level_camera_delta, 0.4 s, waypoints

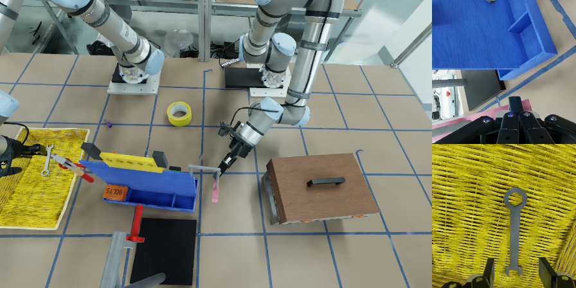R -650 737 343, -6 95 31, -98 1 -22, 51. L 40 695 255, -56 61 -56, 30 78 55, 0. Camera 813, 5 87 49, 100 -5 0

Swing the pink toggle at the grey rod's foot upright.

R500500500500500500499 L500526485500500500501
